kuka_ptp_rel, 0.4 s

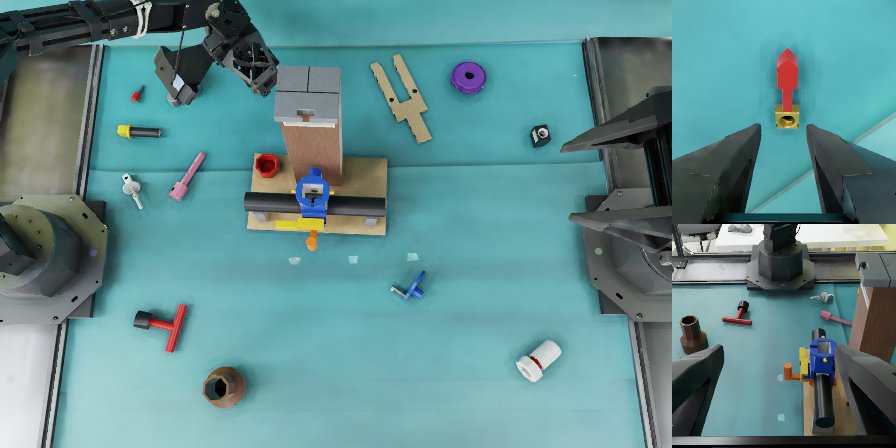R joints -2 -64 52 4 22 -3, -1 -213 350, 1 98 -17, 100 -1 -1, 60. L joints 44 18 14 -3 44 -172, 306 133 48, 14 -18 -97, 81 59 0, 24. Camera -158 -3 784, 26 2 -96, 0 -100 -2

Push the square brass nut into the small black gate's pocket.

R: GRIP(59.6)
L: PTP_REL {A1 -0.13, A2 0.93, A3 0.74, A4 0.33, A5 -1.94, A6 0.35}
L: GRIP(25.1)
